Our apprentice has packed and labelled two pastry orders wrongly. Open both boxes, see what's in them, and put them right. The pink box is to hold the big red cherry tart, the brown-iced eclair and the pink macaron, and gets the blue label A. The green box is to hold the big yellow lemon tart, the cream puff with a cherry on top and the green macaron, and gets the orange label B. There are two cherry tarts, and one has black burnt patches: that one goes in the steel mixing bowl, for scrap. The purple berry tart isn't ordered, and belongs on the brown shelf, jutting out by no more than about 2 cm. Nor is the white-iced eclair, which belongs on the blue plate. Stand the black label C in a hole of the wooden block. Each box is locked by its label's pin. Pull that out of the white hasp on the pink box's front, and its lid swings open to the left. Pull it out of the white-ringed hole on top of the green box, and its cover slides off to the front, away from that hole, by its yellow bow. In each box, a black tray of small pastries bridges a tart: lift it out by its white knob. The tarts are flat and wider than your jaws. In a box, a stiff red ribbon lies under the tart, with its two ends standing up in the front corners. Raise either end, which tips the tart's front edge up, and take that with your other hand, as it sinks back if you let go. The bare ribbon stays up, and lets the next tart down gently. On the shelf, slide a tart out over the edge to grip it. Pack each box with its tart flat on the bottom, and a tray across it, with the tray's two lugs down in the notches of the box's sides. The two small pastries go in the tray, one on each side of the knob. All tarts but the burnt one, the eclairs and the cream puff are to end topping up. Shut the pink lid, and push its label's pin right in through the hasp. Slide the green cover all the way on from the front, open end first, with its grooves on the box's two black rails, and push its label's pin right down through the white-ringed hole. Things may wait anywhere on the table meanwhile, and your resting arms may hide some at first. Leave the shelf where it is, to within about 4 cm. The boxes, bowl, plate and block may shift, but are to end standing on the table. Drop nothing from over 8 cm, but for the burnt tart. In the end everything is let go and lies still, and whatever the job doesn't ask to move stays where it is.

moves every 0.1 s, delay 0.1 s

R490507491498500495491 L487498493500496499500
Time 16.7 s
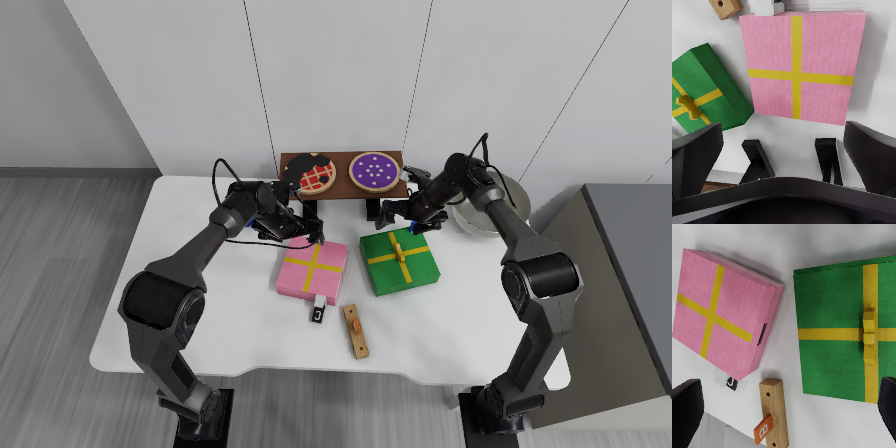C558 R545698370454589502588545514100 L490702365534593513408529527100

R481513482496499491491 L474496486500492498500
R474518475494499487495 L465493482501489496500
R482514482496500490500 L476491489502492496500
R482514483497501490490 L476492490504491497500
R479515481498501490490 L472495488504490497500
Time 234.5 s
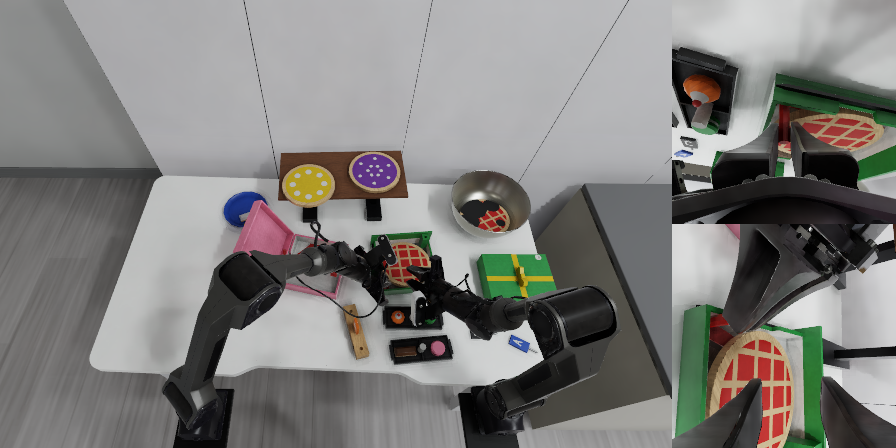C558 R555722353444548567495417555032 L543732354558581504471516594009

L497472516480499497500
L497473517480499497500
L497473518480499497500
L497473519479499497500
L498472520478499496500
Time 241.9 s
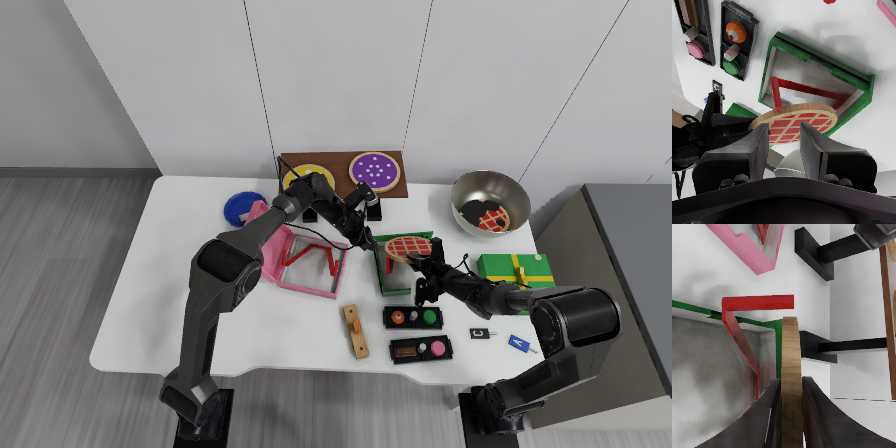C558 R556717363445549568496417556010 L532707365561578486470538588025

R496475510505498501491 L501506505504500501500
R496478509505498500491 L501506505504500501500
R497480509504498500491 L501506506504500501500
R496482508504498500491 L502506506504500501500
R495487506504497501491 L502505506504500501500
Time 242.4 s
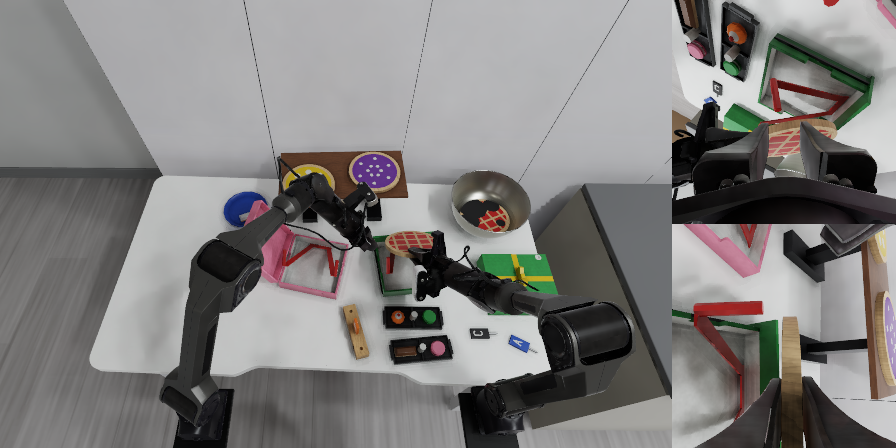C558 R556712364445549568496417556010 L532707365560578486470538587025

R494492504504497500491 L502505506504500501500
R494494503504497500491 L502505506504500501500
R494494503504497500491 L502505506504501501500
R495494504504497501491 L502505506504501501500
R495493504504497501491 L501504505503500501500
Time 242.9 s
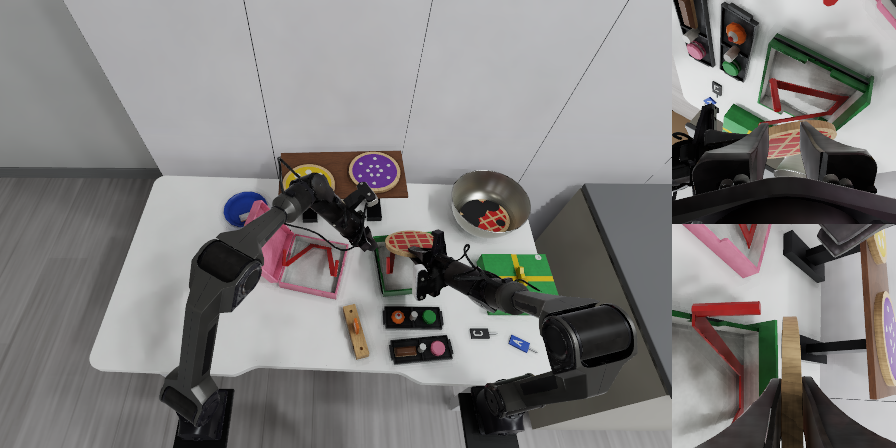C558 R556713364445549567496418557010 L532708365560579487470538588025

R494493503504497501491 L501504505503500500500
R494493503504497501491 L502504505503500500500
R494493503504497501491 L502504505503500501500
R494492504504497501491 L501504505503500501500
R494492504504497501491 L501504505
R494493504503497501491 L501504505
R495493504503497501491 L501504505
R495493504503498501491 L501504505
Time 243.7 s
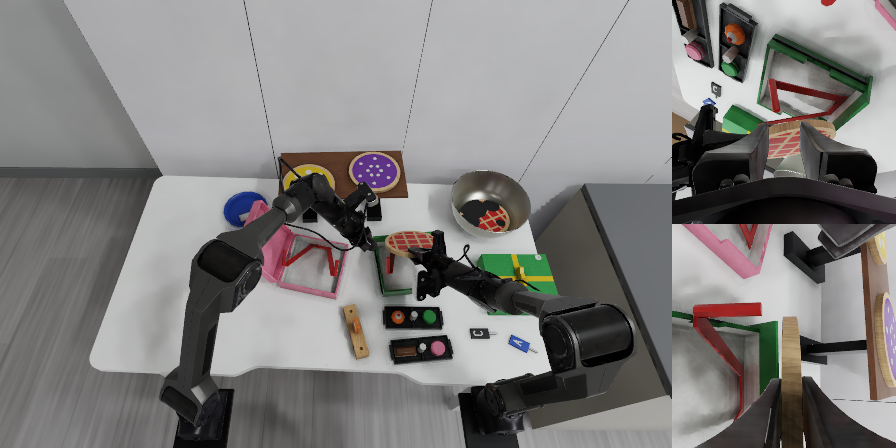C558 R556713363444549567495418556010 L532708365560579487470537588025

R495493504504498501491 L502504505
R495493505504498501491 L501504505
R495493505503498501491 L501503504
R495493504503498501491 L501503504
R495493504503498501491 L501503503
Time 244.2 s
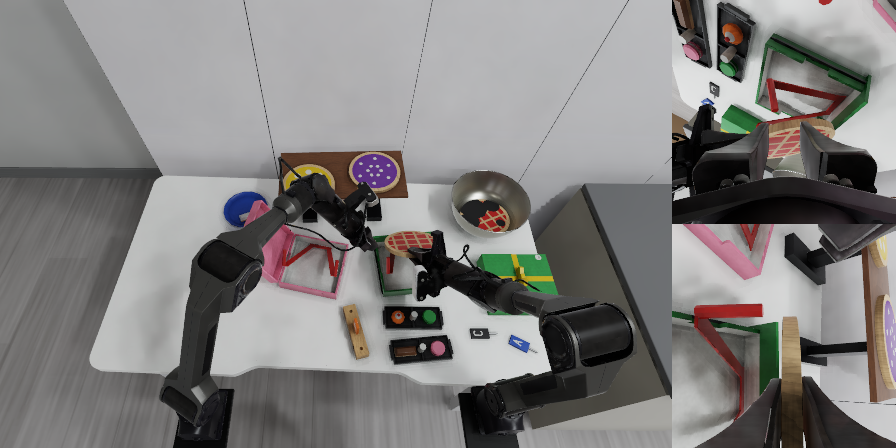C558 R556713363444549567495417556010 L532708366560579488470537588025

R495493504503498501491 L501503503
R495493504503498501491 L501503503
R495493504503498501491 L501503503
R495493504503498501491 L501503503
R495493504503498501491 L501503503
R496493504503498501491 L501502502
R497495503
R498498502
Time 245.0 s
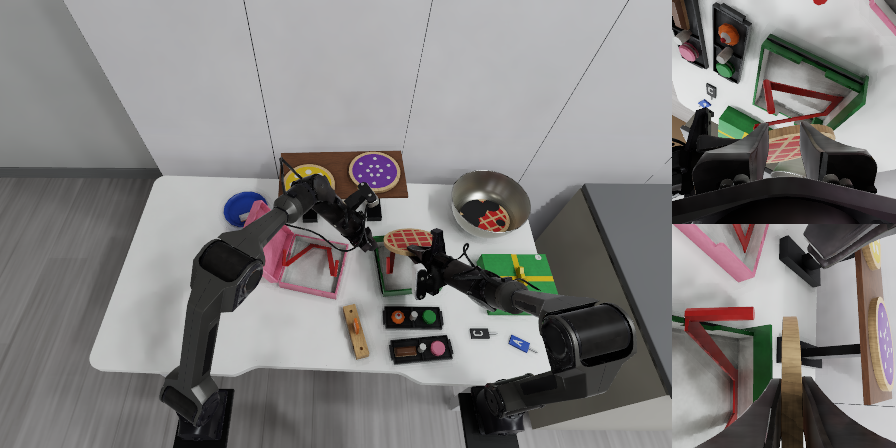C558 R555711364443547567495416555010 L532709366559580488470536588025

hold
hold
hold
R499498501
hold
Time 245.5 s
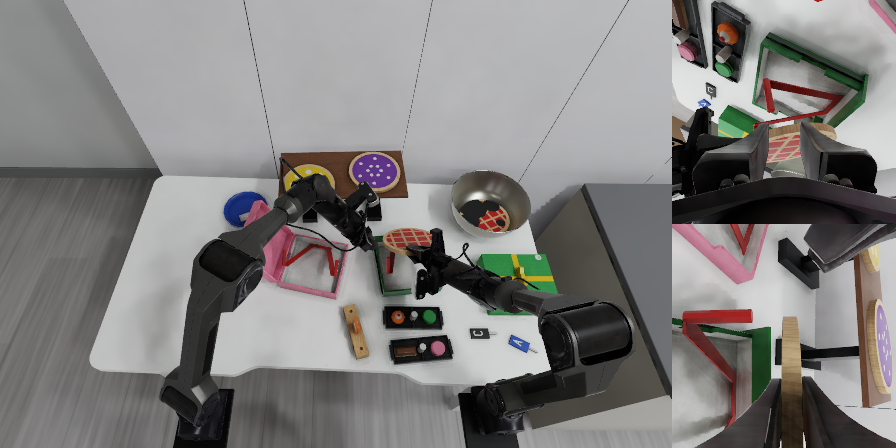C558 R554711365443547567495416554010 L532709367559580489470535589025

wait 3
L485497498499497501500
L471494496498493502500
L459491494498491503500
L464490497499492502500
R487498501502500500491 L464493495498491502500
R473496502503499500491 L461496491497490503500
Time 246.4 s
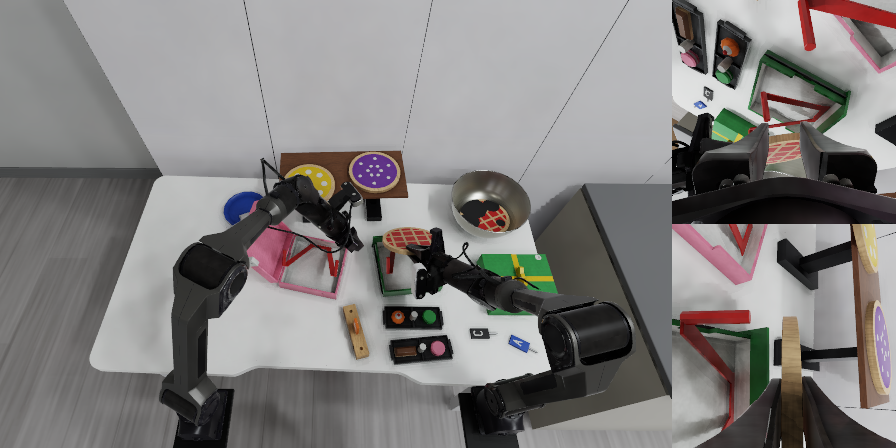C558 R554711365442546567495416554010 L521706365558581492462536585025

R464495504504499499491 L457497487496490503500
R476498504 L468497490497492503500
R477501502501501499491 L467497491498491502500
R473503501 L463497490498489502500
R466502500500501500491 L457497487497488503500
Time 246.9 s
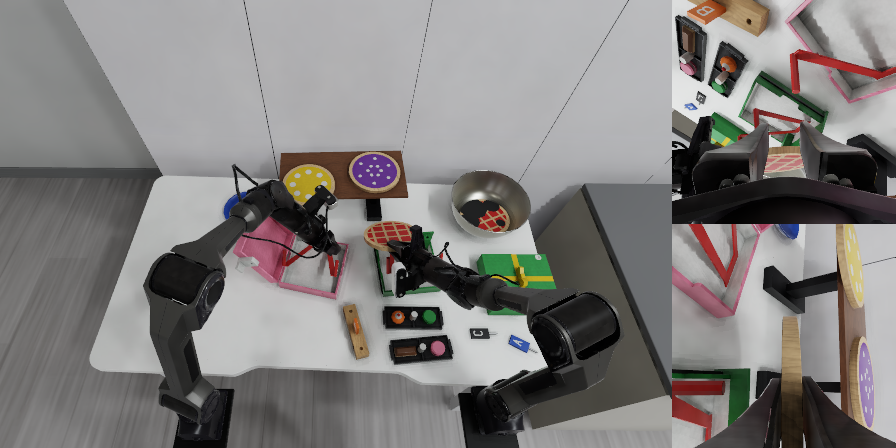C558 R540708366440542568494413549010 L507705360556583496451536579025

R476502500 L467498491498491502500
R476502500 L467498491499490502500
R472503499499503500491 L463498489500488502500
R466503498499504500491 L458498486500486502500
R476503498499503500491 L467498490500489502500
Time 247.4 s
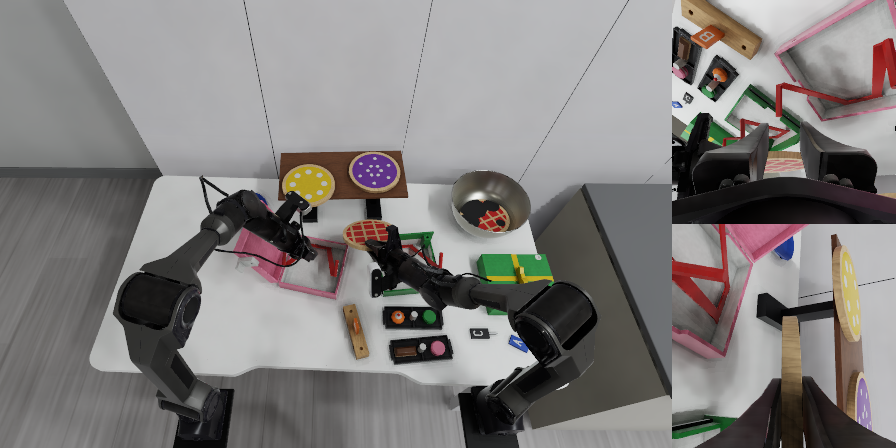C558 R525708365440540570496412547010 L491703356553585505438535570025

R476503499498504500491 L467498490501489502500
R472503499497504501491 L463498489502487502500
R465503498497505501491 L458498486502485503500
R475504497497504501491 L469499490501488502500
R474503497497505501491 L469499490502488502500
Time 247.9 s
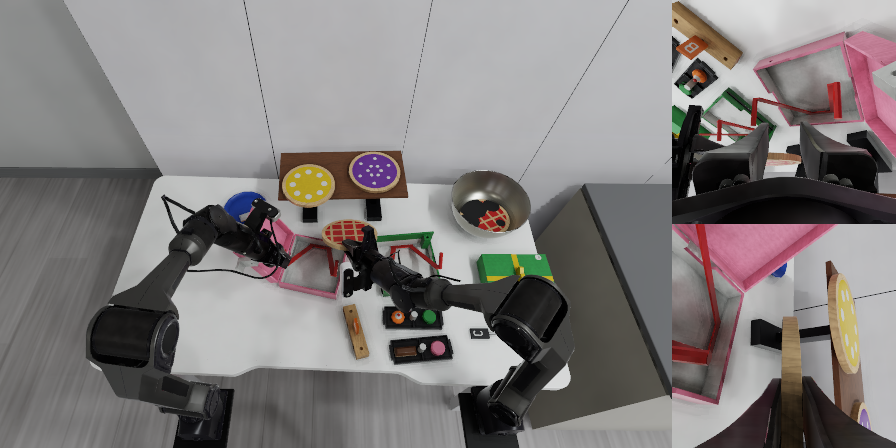C558 R513707365443539572500412547010 L478702353549586515427530561025

R468502497497506502491 L464498489503486503500
R465501498497507503491 L462498487504485503500
R462503496495508504491 L461498488505484504500
R462505496494509504491 L461499488505483504500
R465506496494509503491 L464499488505484504500
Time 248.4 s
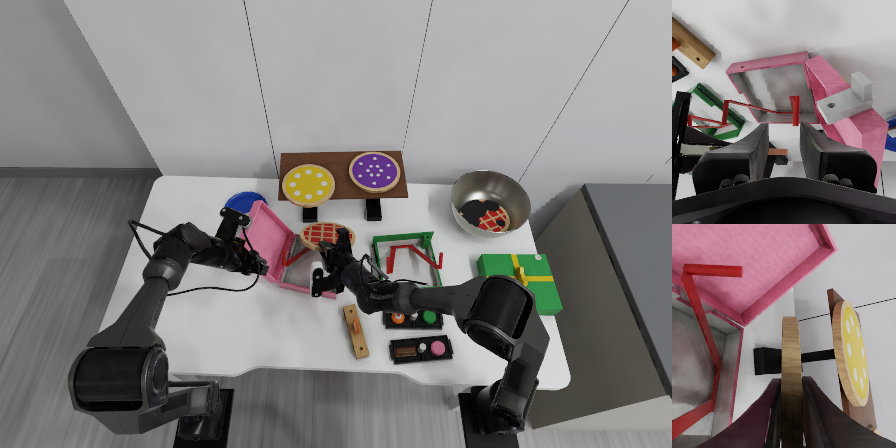C558 R498708365448540575509415551010 L464700349540586530416523549025

R480506496496505501491 L462499487506483504500
R493506497497502500491 L459498486507482505500
R500505497 L468499489506485504500
R501503499 L468499489506485505500
R501502499 L464499487507482505500
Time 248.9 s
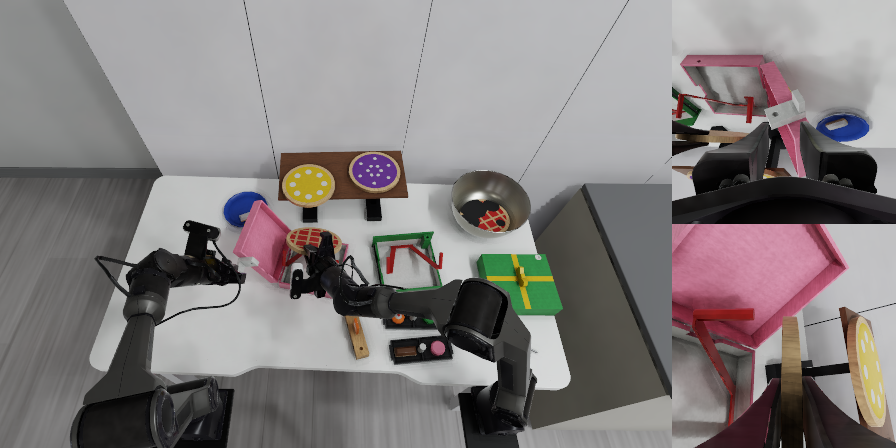C558 R493710363450541576511416553010 L450699345527585546406513532025

R501502499 L472500489505486504500
R501502499 L470499489506485504500
R501502499 L466498488507483506500
R501502499 L462498486508480507500
R501502499 L464498486508481507500
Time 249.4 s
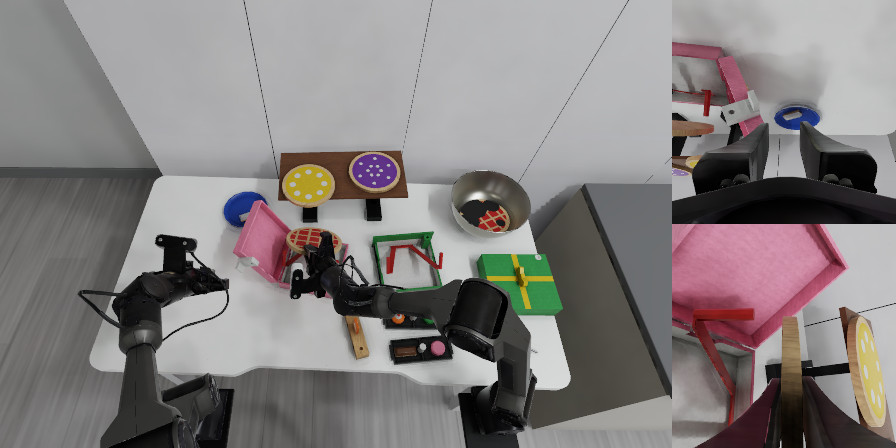C558 R493710363450541576512416553010 L436697340508581559401502511025

R501502499 L472499488506484505500
R501502499 L477499490505487504500
R501502499 L480500491505488503500
R500502499 L483500492504490503500
L486501493503491502500
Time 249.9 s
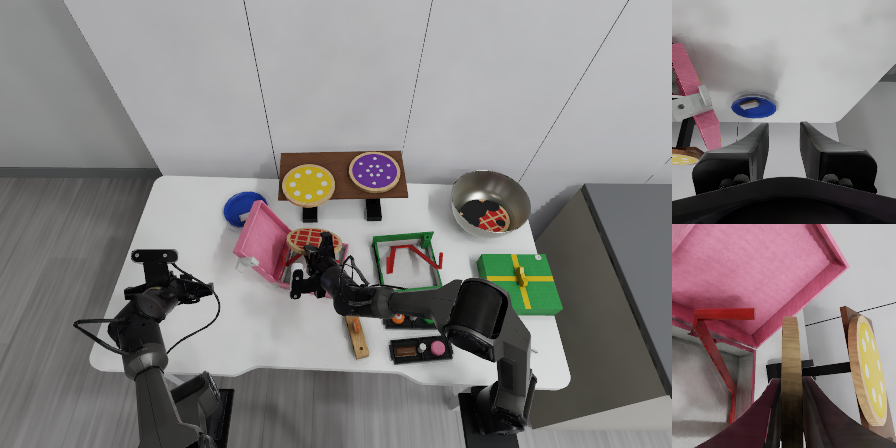C558 R493710363450542576512416554010 L426696337491576565400495493025

L488500494503493501500
L489501494502493501500
L492501496502495501500
L498504497500497499500
L502507497498499498500
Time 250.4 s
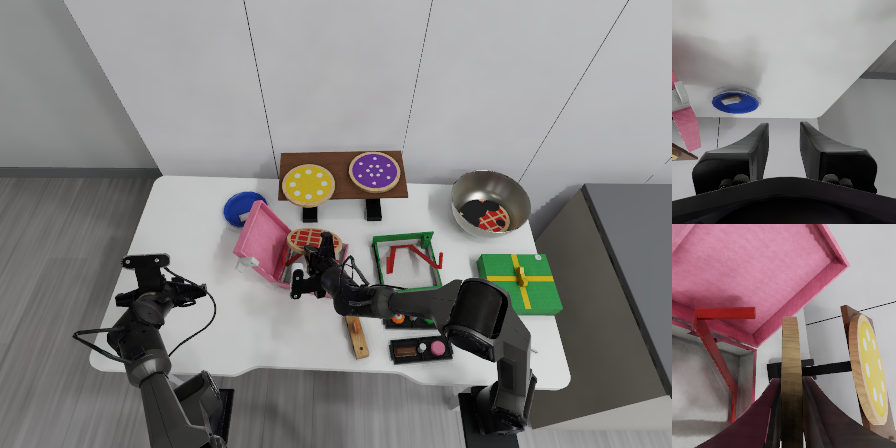C558 R493710363450542576512417554010 L423696336485574566401492487025

L503508497498499497500
L503507497498499497500
L502506497
L502505497
L502505497
L502505497
L502505497
L502505497
L502504497
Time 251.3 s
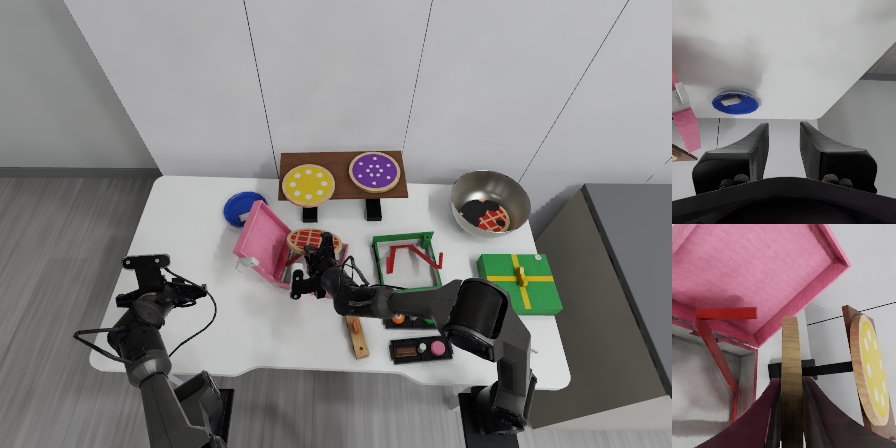C558 R493710363450542576512417554010 L423697335486574565401493487025

L501503498
hold
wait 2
R499511498501500500491
R498523497503500500491
R498528497503500500491
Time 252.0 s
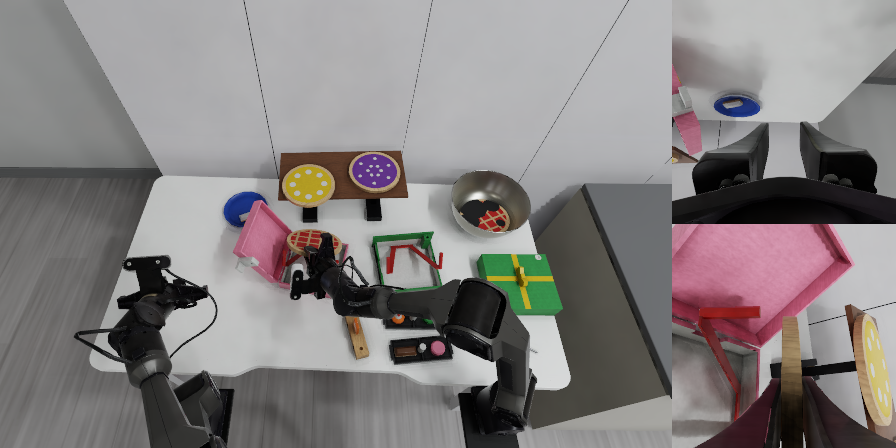C558 R493715363451542576512417554010 L424697335487575565401494486025

R498527497504500500491
R498522498503500500491
R499517500503500500491
R500509500
R502507503
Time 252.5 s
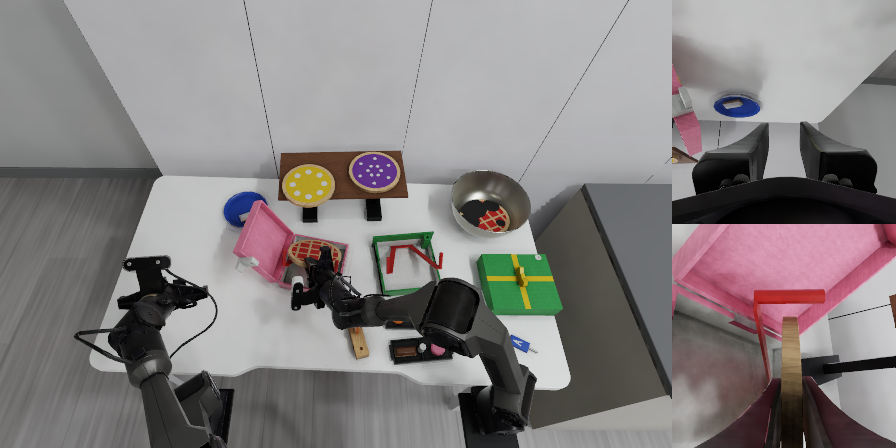C558 R492725362451543576511416554010 L424697335487575565401494486025

R503506505503501501491
R503506505
R501505506503500501491
R499503507503500502491
R500501507503500502491
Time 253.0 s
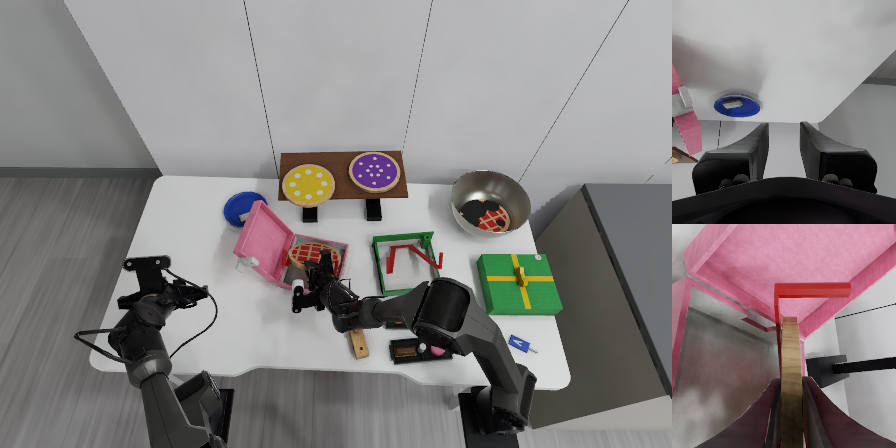C558 R492728362451542577511416553010 L424697335487575565401494486025

R500500503502500501491
R501500499501500500491
R501501499
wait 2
R502500500
R502500501
R502501501
R502501501
R502500500
R502500500
R502500500
R502500501
R502500501
R502500501
R502500501
R502500500500500500527
R502500500500500500527
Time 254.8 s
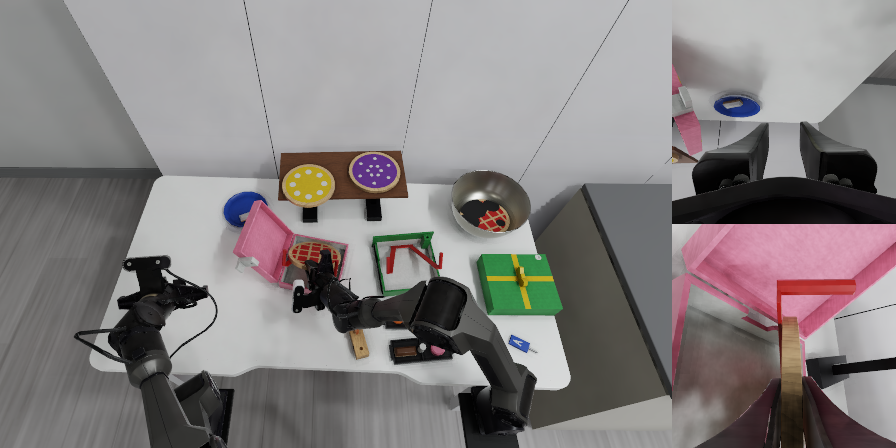C558 R492728363451541577511415552017 L424697335487575565401494486025

R501500500500500500519
hold
hold
hold
hold
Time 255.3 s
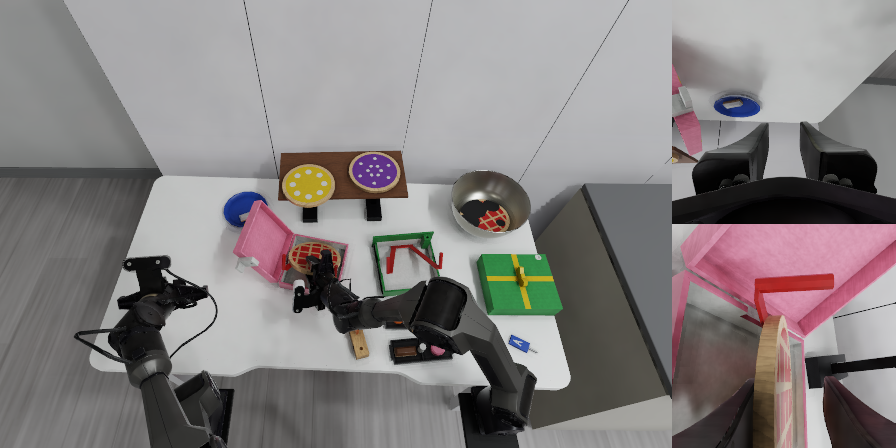C558 R493728363451541577511415552035 L424697335487575565401494486025

R500492492
R500484485501500501500
R501481480
R500480477
R499482481497502505500
R499484484493505509500
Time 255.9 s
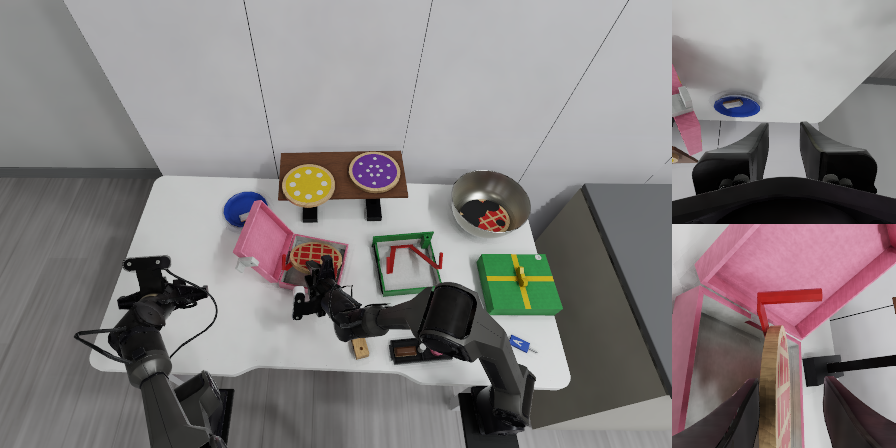C558 R493723356450540577512415552035 L424697335487575565401494486025

R498484495489508515505
R498485503487509518505
R497486507486509520505
R496485510486509521500
R496484513487509521500
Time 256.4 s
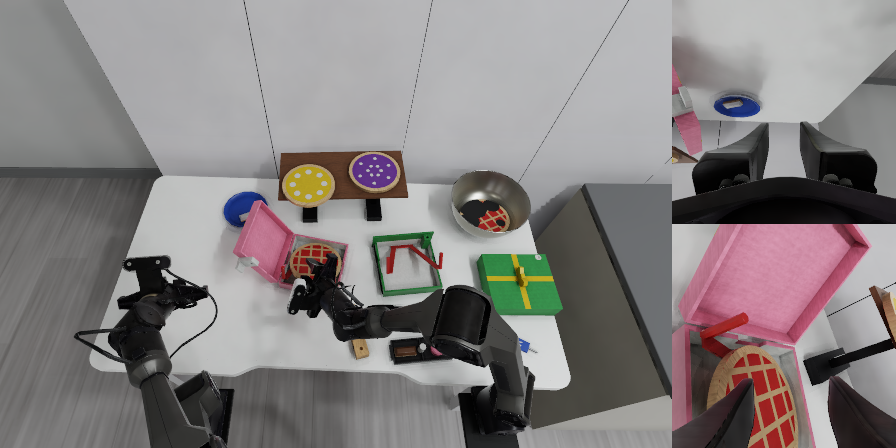C558 R492717356451539578540431560042 L424697335487575565401494486025

R495483515488508521500
R496484525490508520510
R497485534492507519510
R497489527494505513500
R498492529500501505508
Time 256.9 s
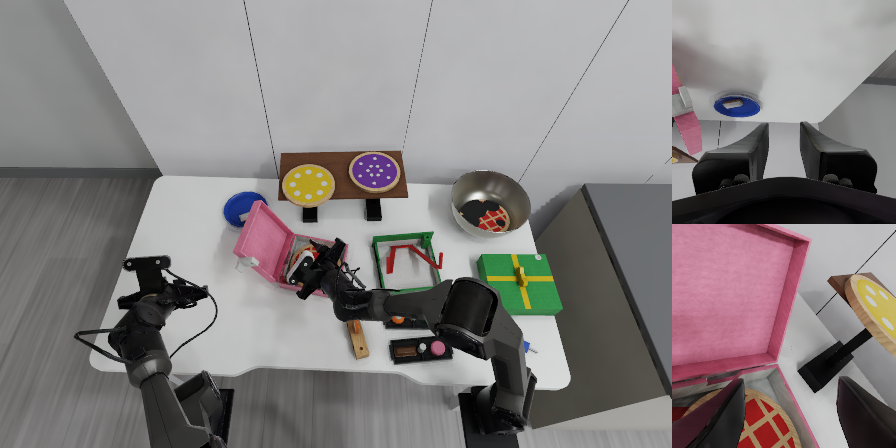C558 R492711366451535580562449560051 L424697335487575565401494486025

R499493532505497499508
R499491537508495497500
R501491537511493492505
R501492533513492487505
R500495527515490483505
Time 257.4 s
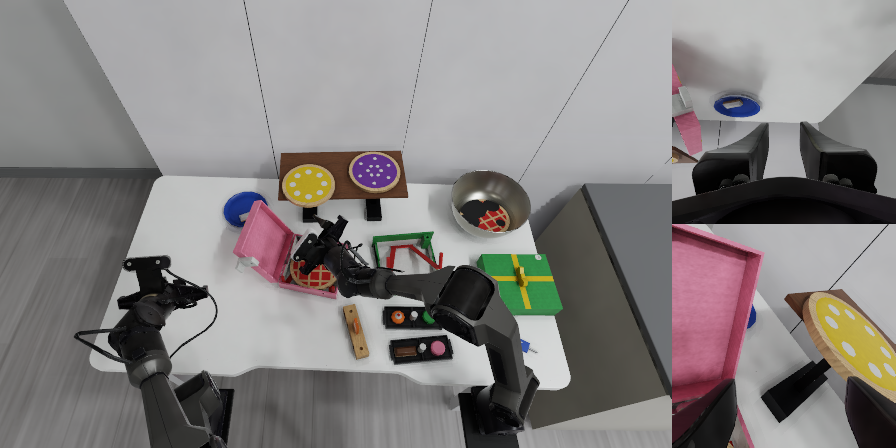C558 R493708380449528581556440556063 L424697335487575565401494486025

R500496523515489480500
R501498518514489480500
R501499516514489480500
R501500513514489480500
R502501512513490480500
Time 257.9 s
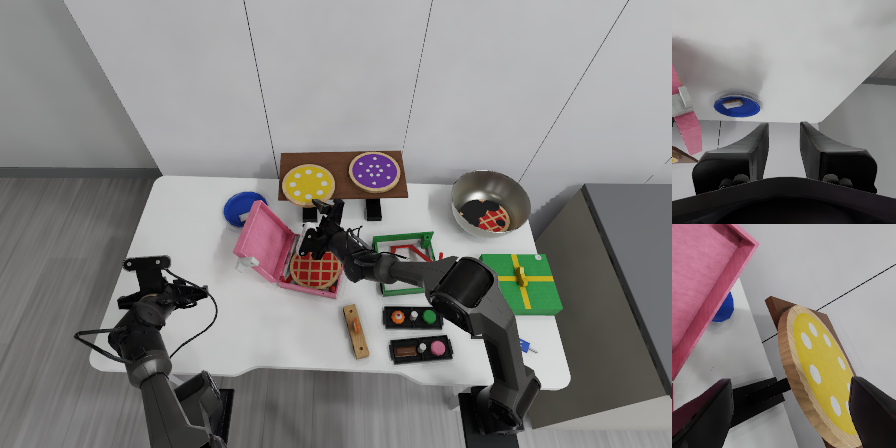C558 R494706388444525579530417548066 L424697335487575565401494486025

R502501510513490480500
R502501510513490480500
R499502514511491482500
R497503518509493485500
R497503515505496490500
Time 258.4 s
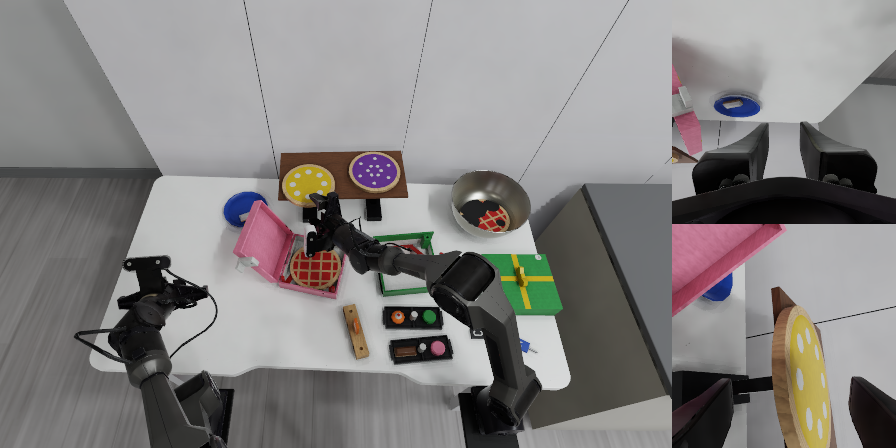C558 R494706393440525576503406534066 L424697335487575565401494486025

R497504513502498495500
R496504512
R496504512
R497503512
R498503511498500500500
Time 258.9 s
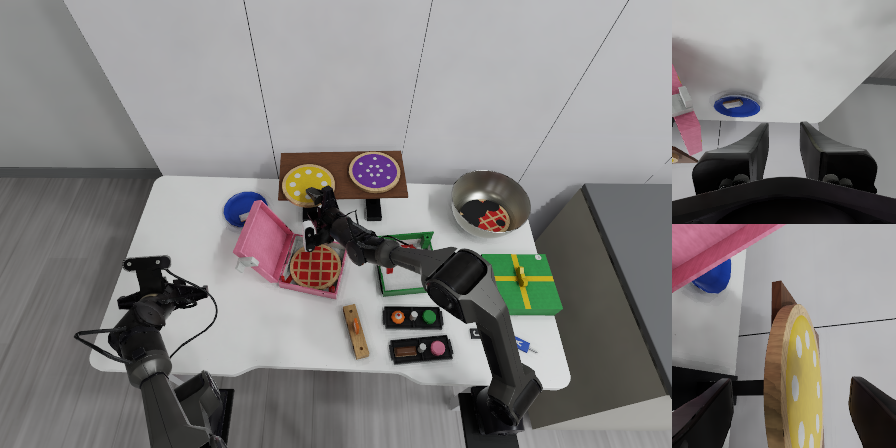C558 R493707398439526575499405532066 L424697335487575565401494486025

R498503511
R498502508
R499503503
R499503499
R499502499
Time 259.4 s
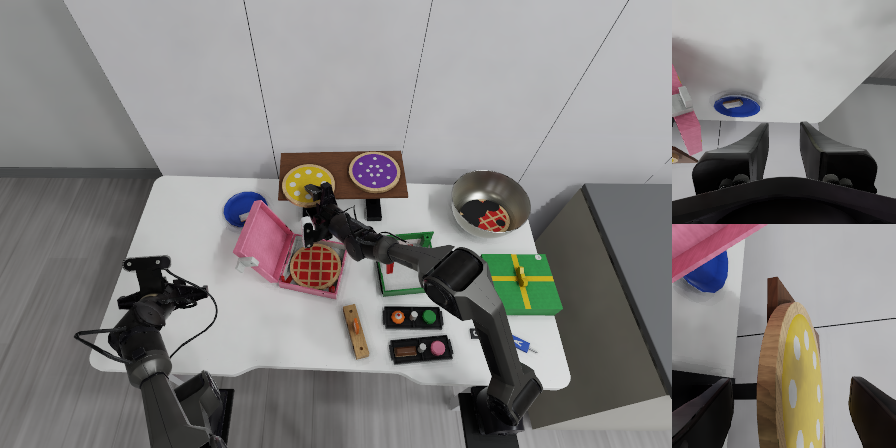C558 R492707400439526575500405532066 L424697335487575565401494486025

R499502499
R500503500
R501503500
R501502500
R501502500
R500503500
R500503500
R501503500
R501503500
R501502500
R501502500
R500503500
R500492500499500500492
R499481500500501500492
R499477500500501500487
R499474501501501500491
R500477503500500501484
R502479505500501501488
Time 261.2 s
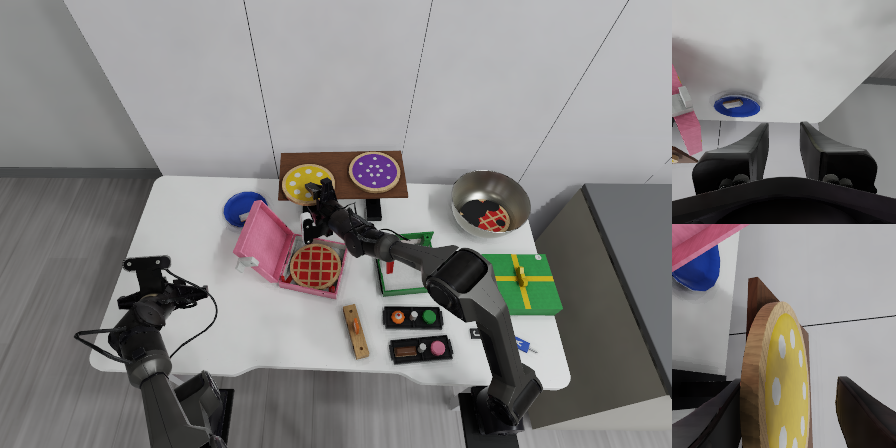C558 R492702400440527575499405533041 L424697335487575565401494486025

R502479506500501501481
R501478506501500501486
R501485505500500501493
R501491503
R500496501
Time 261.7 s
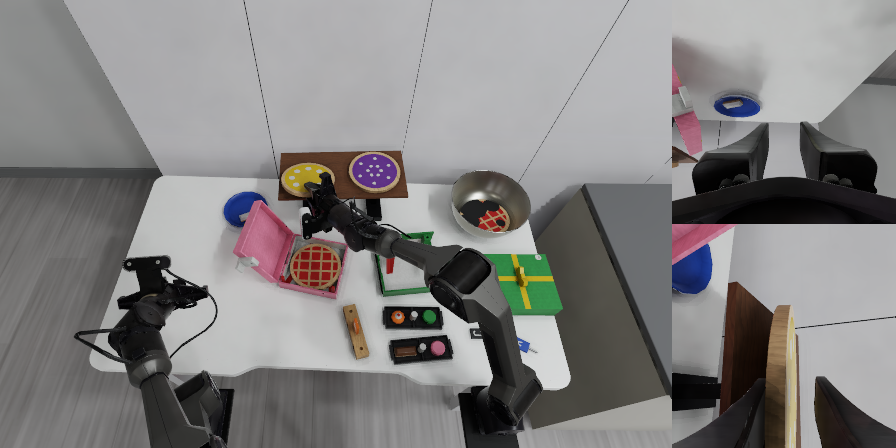C558 R492699401440527575499406533025 L424697335487575565401494486025

R499499500499500500500
R499498500499500500475
R499498500500500500475
R499498500500500500490
R500498501500500500491
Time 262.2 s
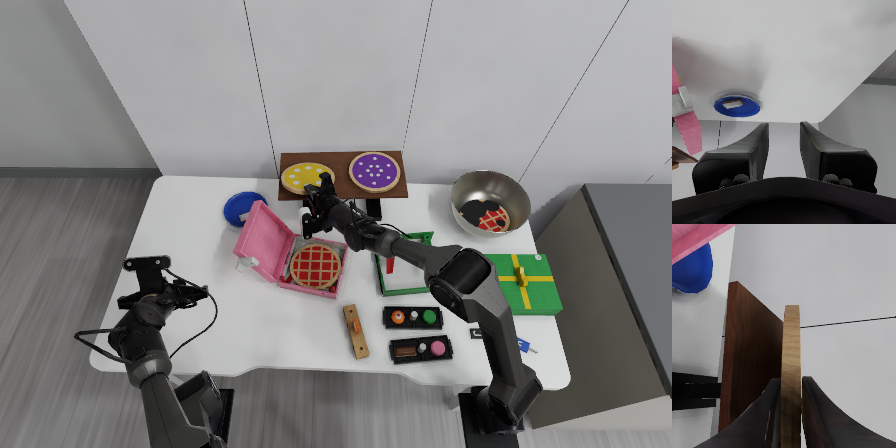C558 R492699401440527575498406533010 L424697335487575565401494486025

R500498501499500500491
R500498501
R500498500
R499498500
hold
R499498500
R500498500
R500498500
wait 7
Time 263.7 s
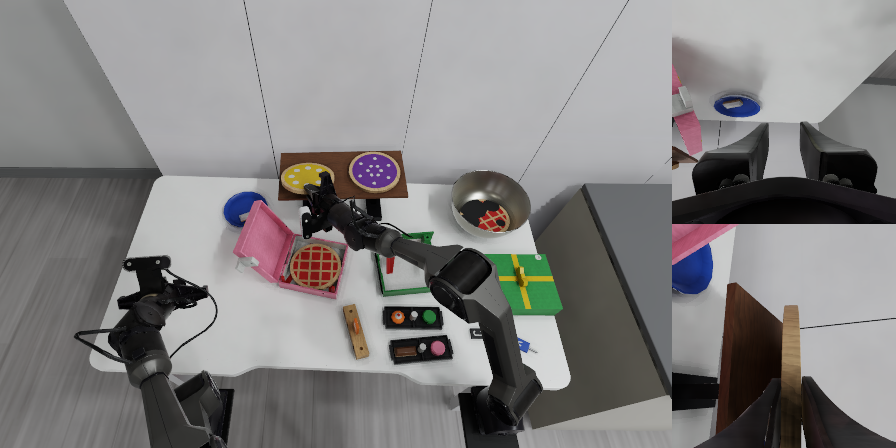C558 R492699401439528575498406533010 L424697335487575565401494486025

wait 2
R503487492
R506475483
R518477477
R528481476502500498491
R534486477503500497491
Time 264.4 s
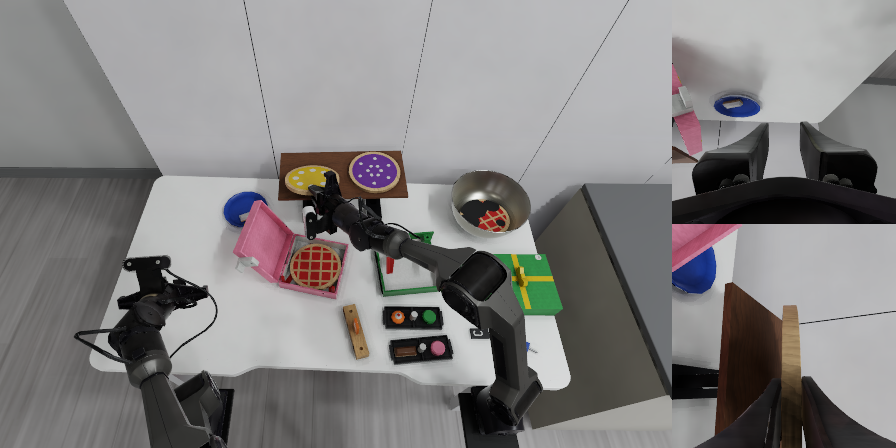C558 R497694394440531574498407538010 L424697335487575565401494486025

R525489486504500498491
R527490487506499496491
R530491485508498494491
R535493480509497493491
R525492487508498495491
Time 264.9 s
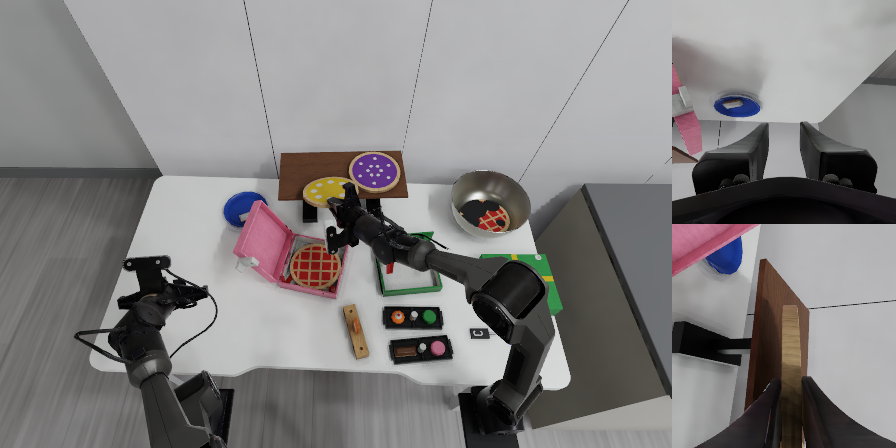C558 R511695384442537573488408537010 L424697335487575565401494486025

R525492487511496492491
R528493485514494489491
R526493487514494489491
R528495486514494489491
R530496485513494489491
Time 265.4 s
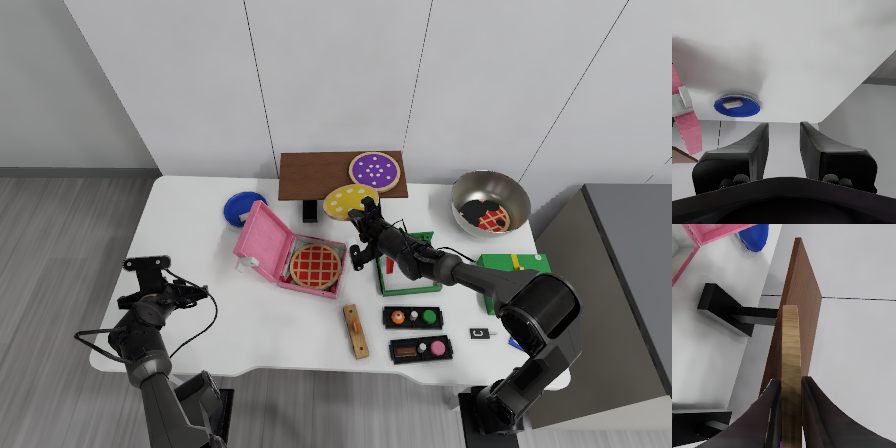C558 R522696378443538572475408529010 L424697335487575565401494486025

R534498483513493488491
R523497488511495492491
R523499489506498497491
R527502489501502501491
R533505487498504503491
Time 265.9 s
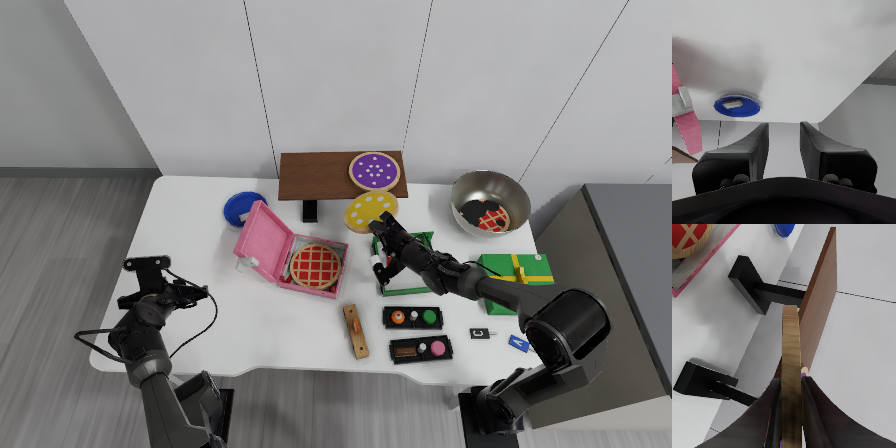C558 R535698372445541573464410523010 L424697335487575565401494486025

R522503491499503503491
R521506491496505505491
R523508491493508507491
R521508492493507507491
R520510493492508508491
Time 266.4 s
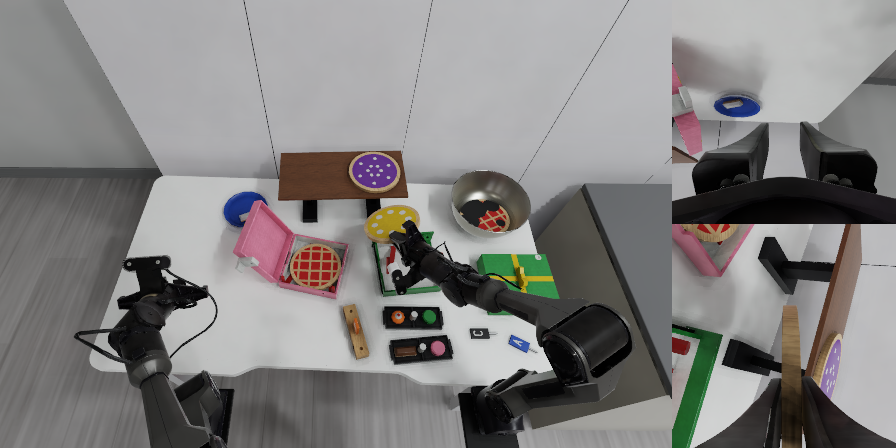C558 R546703367450546574473411537010 L424697335487575565401494486025

R519510494493508508491
R517509494493508507491
R514507495494507506491
R511505496496506505491
R509504496497505505491
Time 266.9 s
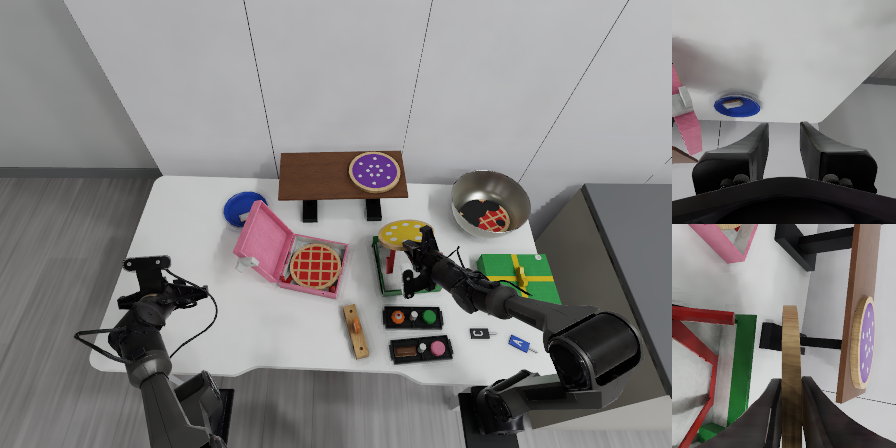C558 R553708365455550574487414550010 L424697335487575565401494486025

R508504497497504504491
R507503498497504504491
R507503498498503504491
R505502498499502502491
R501501499
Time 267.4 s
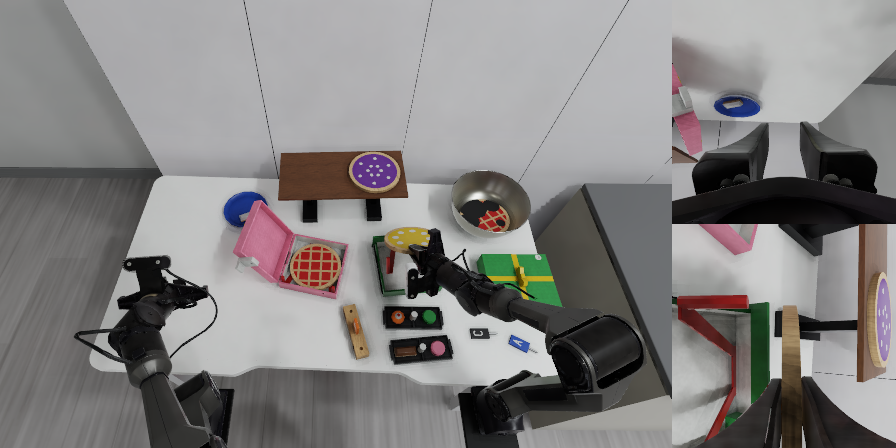C558 R557710363458553574495417556010 L424697335487575565401494486025

R497500500
R497500500
R497500501
R497500500502498500491
R497500500502497500491
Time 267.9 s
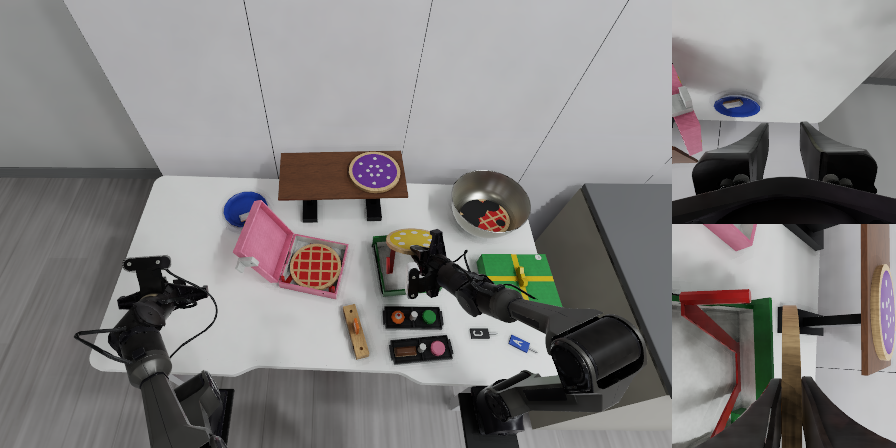C558 R557710363459553574496418557010 L424697335487575565401494486025

R497500500502497500491
R496499500502497500491
R497499501
R497499501
R498499501
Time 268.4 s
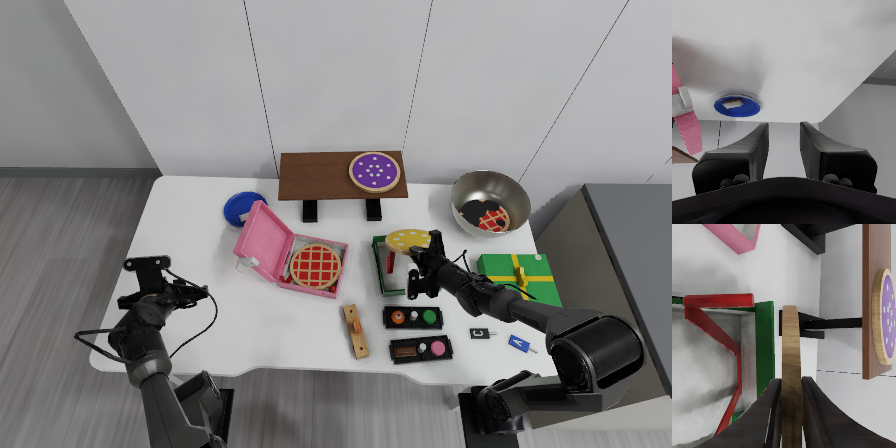C558 R557711363458553574495418557010 L424697335487575565401494486025

R498499501
R498499501
R498499501
R498499501
R498510498
R498521494503499499491
R499526493
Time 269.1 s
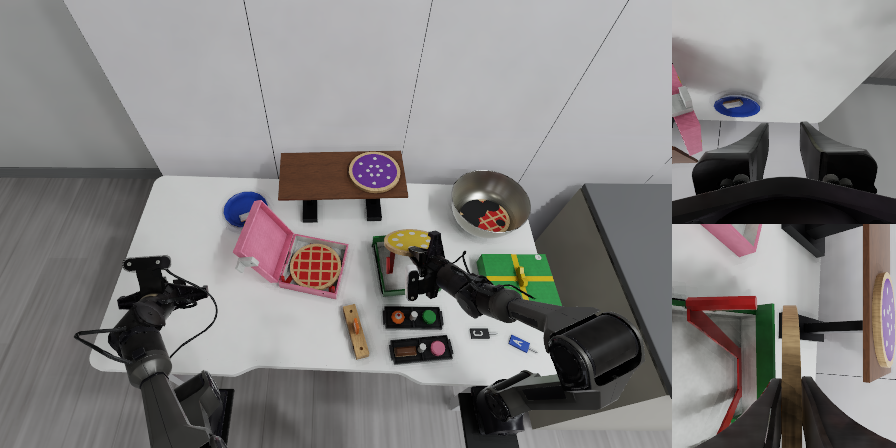C558 R557715362457552574494417555010 L424697335487575565401494486025

R500525495
R499521499
R499519501
R499512501
R500509502
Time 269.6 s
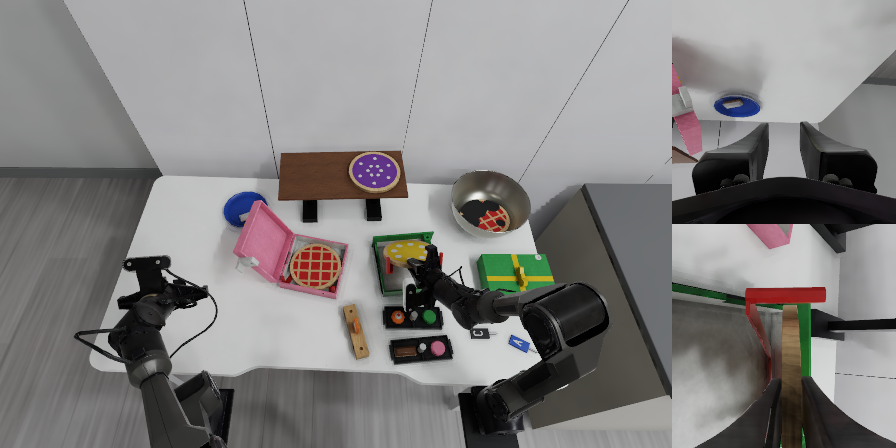C558 R556724361457552574494417555010 L424697335487575565401494486025

R502509503501501500491
R502508503
R500506504
R499505505502500500491
R498504506
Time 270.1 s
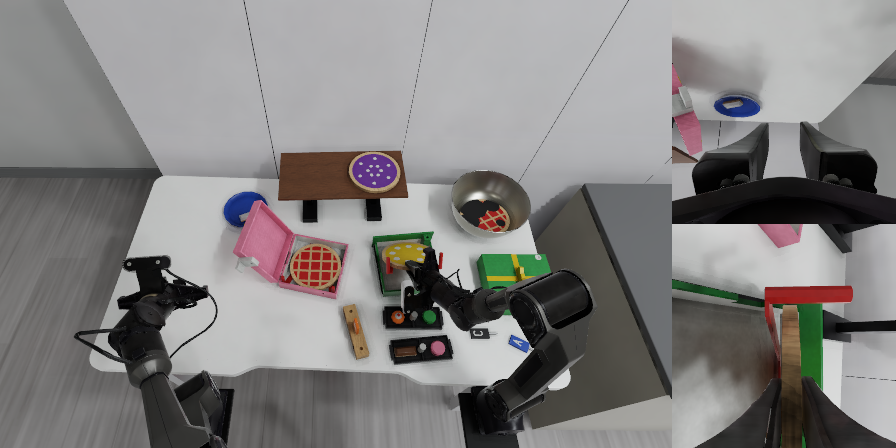C558 R556727361457552574494417555010 L424697335487575565401494486025

R499503504
R500502500500500500491
R500502499
hold
hold
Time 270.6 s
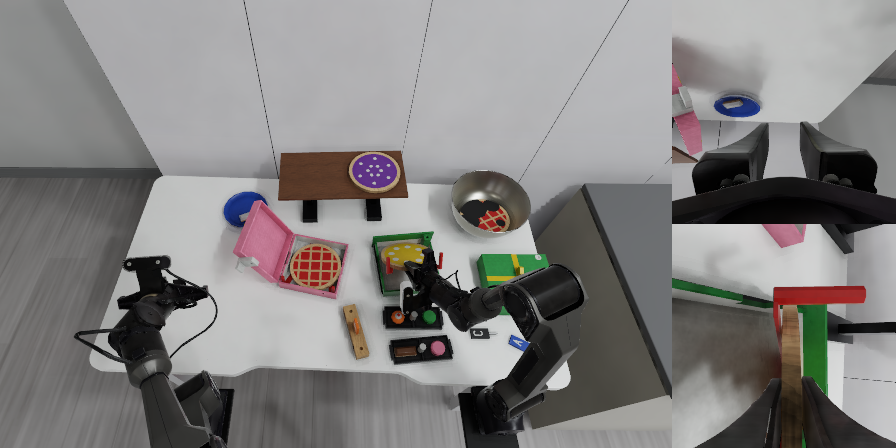C558 R556728362457551574494416554010 L424697335487575565401494486025

hold
hold
R501501499500500499527
R501501500500501499527
R501501500500501500519
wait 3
